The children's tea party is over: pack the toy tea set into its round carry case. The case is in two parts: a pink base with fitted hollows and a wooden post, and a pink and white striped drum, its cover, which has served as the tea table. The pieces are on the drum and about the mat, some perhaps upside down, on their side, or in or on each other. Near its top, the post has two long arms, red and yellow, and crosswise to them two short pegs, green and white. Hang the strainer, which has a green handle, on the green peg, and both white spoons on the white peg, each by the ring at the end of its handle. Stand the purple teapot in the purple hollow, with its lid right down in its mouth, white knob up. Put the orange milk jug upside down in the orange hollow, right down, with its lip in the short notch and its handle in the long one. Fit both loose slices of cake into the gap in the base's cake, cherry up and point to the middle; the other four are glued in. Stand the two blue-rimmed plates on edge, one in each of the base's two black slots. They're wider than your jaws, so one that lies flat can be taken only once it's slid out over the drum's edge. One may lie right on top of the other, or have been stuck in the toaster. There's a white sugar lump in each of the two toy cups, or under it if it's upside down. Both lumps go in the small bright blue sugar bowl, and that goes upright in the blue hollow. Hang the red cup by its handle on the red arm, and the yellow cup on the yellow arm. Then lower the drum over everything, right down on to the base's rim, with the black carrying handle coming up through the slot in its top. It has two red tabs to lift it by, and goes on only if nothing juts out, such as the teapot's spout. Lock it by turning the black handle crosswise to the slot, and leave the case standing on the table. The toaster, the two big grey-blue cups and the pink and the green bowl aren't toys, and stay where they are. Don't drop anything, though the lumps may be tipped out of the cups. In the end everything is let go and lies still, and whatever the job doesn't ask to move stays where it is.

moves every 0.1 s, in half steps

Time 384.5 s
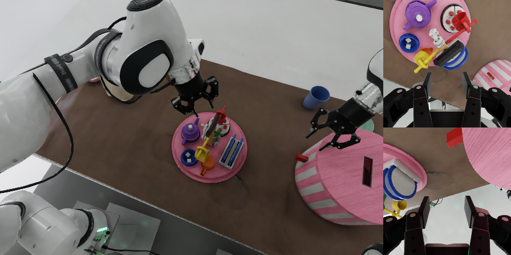C565 R602658309452581468556500417050e594592224 L513640331534594493587472541050e401580255

R544500470508520514500 L588512493483482494500
R546500469508520514500 L591514492483482494500
R556500467508522514500 L599514489482480492500
R541500473509518512500 L585510492484484493500
R545500472510518513500 L585514492483482494500
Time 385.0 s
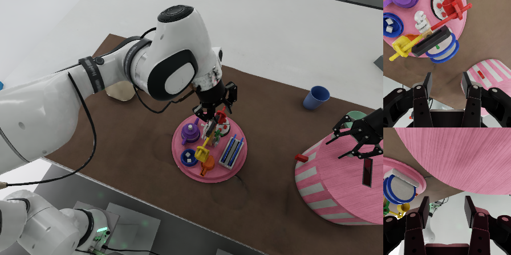C565 R616659303446580473545501411050e598591220 L527644328536593489581474552050e407581262

R546498469508520514500 L588516493483480494500
R554498468508522514500 L598520492481478495500
R541496473508518514500 L581516494485484495500
R542496470508518514500 L582520496485484495500
R547496471507520512500 L585522499485482495500
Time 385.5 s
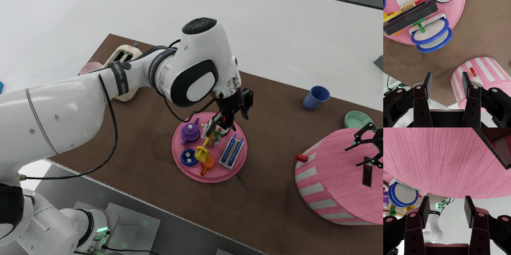C565 R628659298441578480533501406050e602590218 L541648324540591485574478563050e414584269

R556496467508522514500 L592526498483480496500
R542496475509518512500 L577522500486484497500
R546498475510518513500 L578526501486482497500
R549498476507518512500 L581528504486480497500
R558500473508520514500 L589532503486478497500
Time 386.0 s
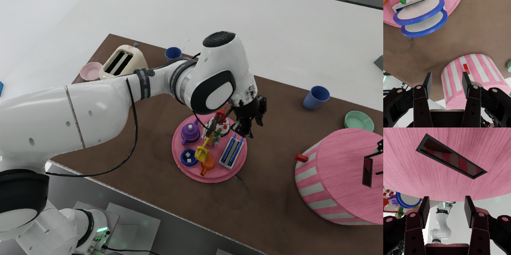C565 R641658291437576488521502402050e606590215 L555654320543588481566483573050e421588275

R547502482507516512500 L575524505490484497500
R554504483507518512500 L578528506490484497500
R559504485507518512500 L582528506488482498500
R571502485506520510500 L588532506486478497500
R559500492508516510500 L575526509490482497500
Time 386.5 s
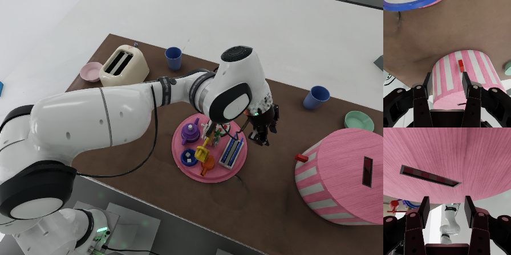C565 R653658284432574496508502400050e611592214 L568661317547586478558489581050e429593280

R565500491508516510500 L577528510490482497500
R570500492506518509500 L582530511488480498500
R579500488506520509500 L590532510488478498500
R566500493506516509500 L577526515490482497500
R568504493506518509500 L578530517492482497500
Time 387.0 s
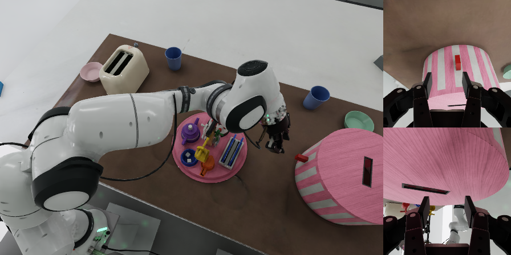C565 R666658278430571504497502400050e618595214 L581668313550583476549496587050e438601284

R572506493506520509500 L578534519492482497500
R582510489506522509500 L584538516490480497500
R563508497505518507500 L566528519493486498500
R567516495503518507500 L559534520497490499500
R569522494503520507500 L551540521499492498500
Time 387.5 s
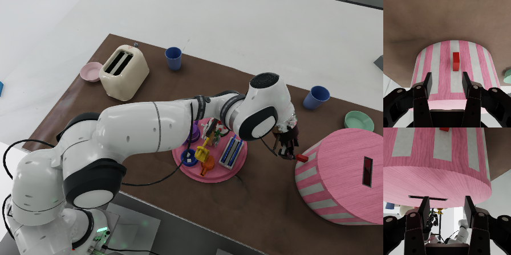C565 R679661273429569512485502401050e626600214 L593675310552582475543501590050e447609285

R578528491503524507500 L551546521501492497500
R561522495504518505500 L539534523501494497500
R561530495505520507500 L533526524502494499500
R563536497503520507500 L528520528504494499500
R571544494503524507500 L526518528504494499500
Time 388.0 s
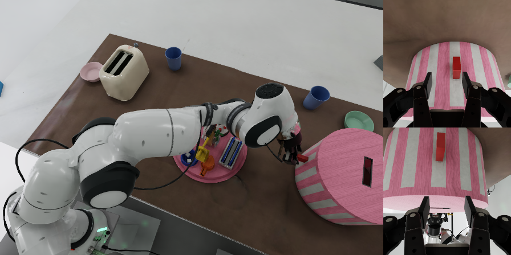C565 R690667268428567521472500404050e633606213 L598683308552582475542501591050e452615286

R559536498504518505500 L522512528504494499500
R558546499504520505500 L516506530502494499500
R555552502504520505500 L513498533502494499500
R546546508503518503500 L509494535504494499500
R522546517505514502500 L507494534504494499500
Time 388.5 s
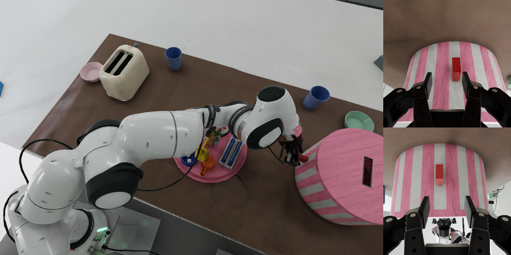C565 R698676264428564527463498407050e639612212 L600684307552581475542501591050e453617286

R500540528506510500500 L506496532
R485534534506508498500 L505496528
R475530536506506500500 L505500519
R474524532508506499500 L504500509
R474518525508506499500 L501502504
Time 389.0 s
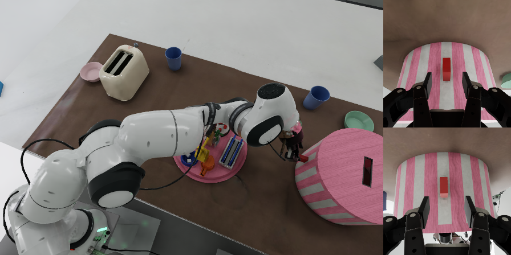C565 R697683267428564527462496408050e639613213 L601684311553582478540499592050e454619286

R476512522508506499500
R477506518510506498500
R479506517509506496500 L497498499
R479506517509506496500 L497498499
R478506515509504496500 L497498499
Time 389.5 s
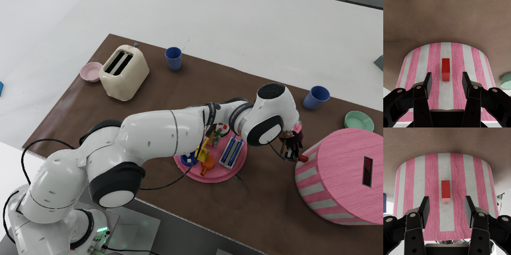C565 R694685269428564528461496408050e637611214 L601684312553582478540499592050e454619286

R482502514510504498500 L497498499
R487500510509504496500 L497498499
R490500508509504496500 L497498499
R492498507509504496500 L497498499
R493498509509504496500 L497498499
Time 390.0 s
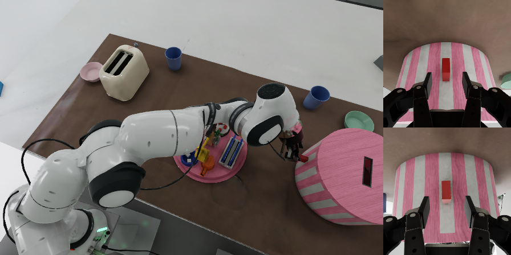C565 R694685269429564528461497408050e636610215 L601684311553582478540499592050e454619286

R490498508508504499500
R490500506506504500500
R493504503
R496504500
R500504500
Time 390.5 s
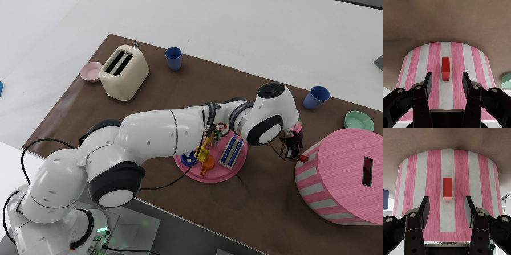C565 R692685270430564532459500409050e634607214 L601684312554581477540499592050e454619287

hold
R503502501
R504500500
R504500500
hold
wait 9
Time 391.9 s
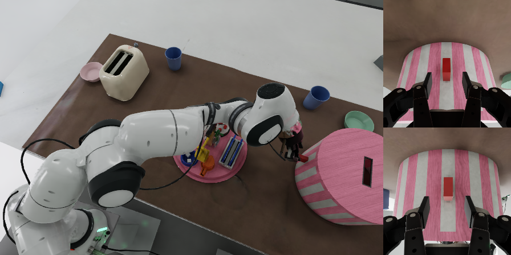C565 R692685270430564532459501409050e634607214 L601684311553582477540499592050e454619286

hold
R502504499
R502504499
hold
hold
hold
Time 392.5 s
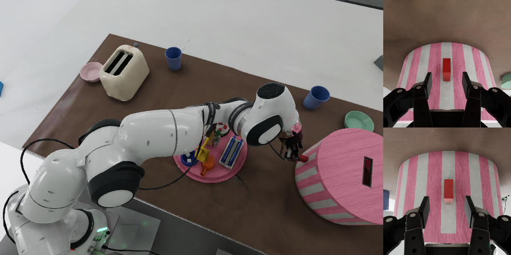C565 R693685270430564532459501409050e634608214 L600684311553582477540499592050e454619286

hold
R497496499
R497496499
R496498500
R490504502 L509508496
R486510503 L519516493
R479516506 L526526490
R472522511 L532534488
R468524512 L534538489
R470526512 L536532492
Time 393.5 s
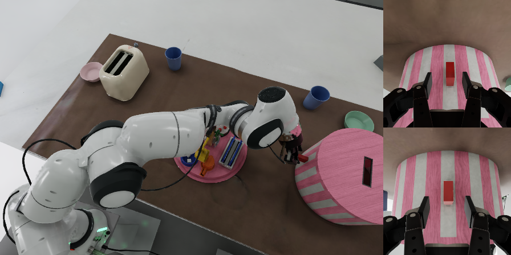C565 R691687271429563531459499409050e634608215 L601687309552582477541500591050e455620286

R472524511 L535524497
R473522508 L534518499
R473518508 L533516502
R473516508 L529512503
R472514507 L527512504
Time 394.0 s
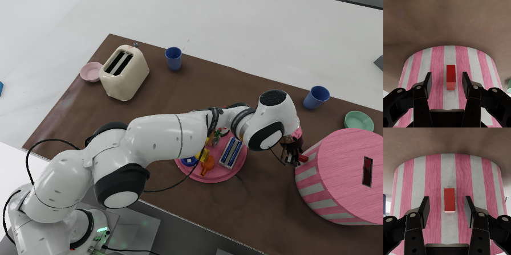C565 R689690272429563530459498409050e633608216 L603690309552582477541500591050e456622286

R476510505 L525510503
R480504504 L525508503
R482500503 L525508503
R484498502 L525508503
R484498502 L523506504
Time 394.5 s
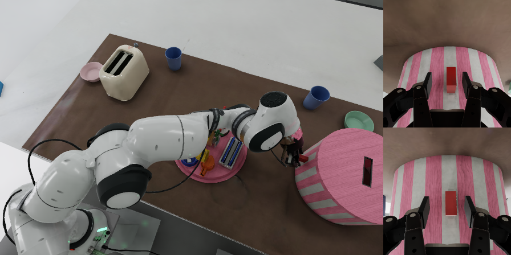C565 R688691273429564531459499409050e632608217 L604692308552582477541500591050e457623286

R481498501 L520498507
R481502497 L514488509
R484506493 L506482510
R490510491 L500486506
R497510493 L494492502
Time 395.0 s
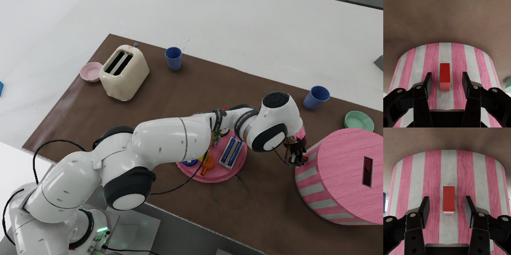C565 R686691273430564533459501409050e630605216 L607691309554581478540499592050e459626286

R501506497 L493498498
R504502499 L492500497
R504500500 L492500497
R506500500 L493500498
R506500500 L493500498
R506500500 L493498498
R504500500 L493498498
R504500500 L493498498
R504500500 L493498498
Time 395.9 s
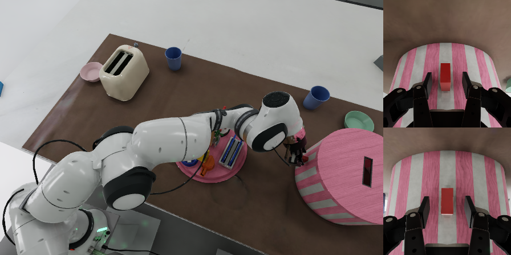C565 R685691273430564533458501409050e630605216 L606691309554581478540499592050e459626286

R504502499 L493498498
R504502499 L496500500
R502504499 L496500500
R502504499
R502504499
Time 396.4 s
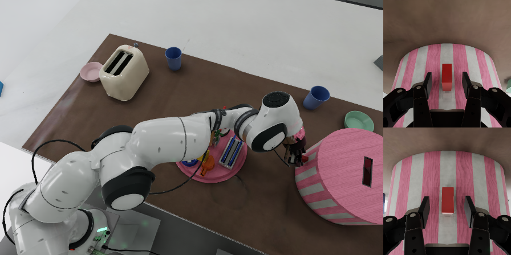C565 R686691273430564532459501409050e630605216 L606691309553582478540499592050e458625286

hold
R502502499499500503460 L503500501498500501460
R502502499499500503460 L502500499498500501460
R500498500499500503460 L502498499500500500460
R499496498499500503469 L504498500499500498468
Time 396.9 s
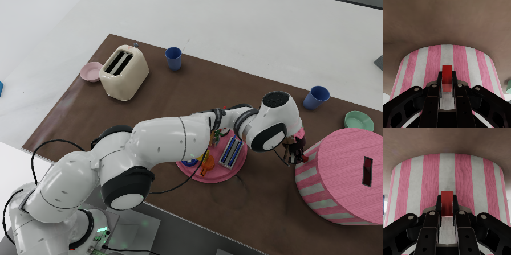C565 R686692273430564531459500409015e631606216 L605691309553582477540500592016e458625286

R500496500501500502485 L504498500499500498484
R500496500501500502485 L504498500499500498485
R500496500500500500485 L504498500499500498485
R500496500 L504498500499500498485
R500496500 L504498500
R500496500 L504498500
R500496500 L504498500
R500496500 L504498500
R500496500 L504498500
R500496500 L504498500
R500496500 L504498500
R500496500 L504498500
L504498500
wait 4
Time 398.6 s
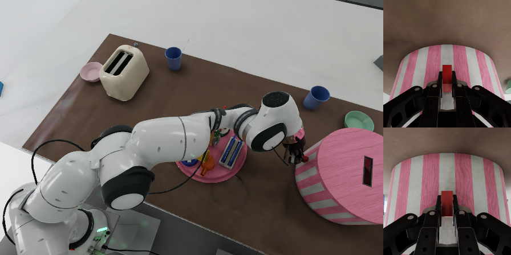C565 R686691273430564531459500409015e631606216 L605691309553582477540500592016e458625286

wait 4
R496500500
R496500500
R496500500
R496500500
R496500500
R496500500
R496500500
R496500500
R496500500
R496500500
R496500500
R496500500
R496488500 L499486498
R497474499 L497474499
R482448503 L484448504
R468428506 L470426505
R433414516499500503490 L435412515499502503490
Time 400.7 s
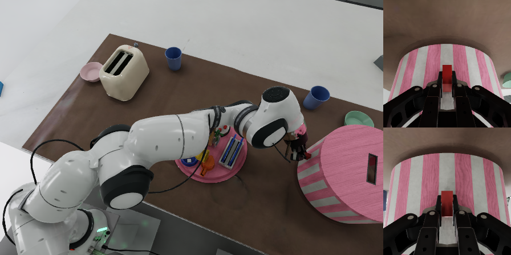C565 R686685274431565532458501409015e628602214 L605685311555580477540499592016e456623286

R402408524 L403404521
R378408529499500503490 L377406525
R364412532 L360412521500502506490
R362416531 L355418514501502508490
R363418528 L354424510503502507490
